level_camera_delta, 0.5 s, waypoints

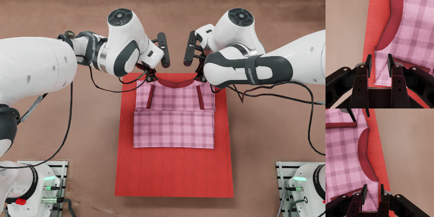R 123 897 445, -22 98 1, 21 3 98, 31. L -51 900 448, 22 98 0, 14 -3 -99, 31. Camera 1033, -2 95 32, 100 2 0

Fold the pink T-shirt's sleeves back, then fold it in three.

R507498499503498499500 L496496498505500501501
